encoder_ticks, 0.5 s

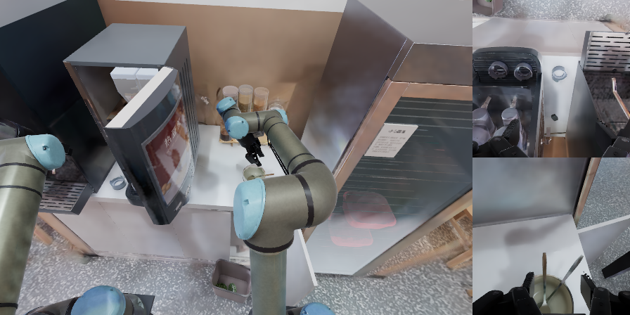R joints 104 -62 73 -88 -119 -62, 603 -148 223, -10 -52 -85, -98 17 1, 57. L joints 110 -115 106 -111 -100 17, 371 529 444, 51 1 -86, -2 100 0, 88. Camera -93 -59 969, 69 2 -73, 6 -100 3
3233,1347,2883,1050,694,1347,57,3299,742,3256,786,908,2239,88

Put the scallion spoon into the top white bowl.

3241,1338,2863,1081,695,1356,87,3299,742,3256,786,908,2239,88
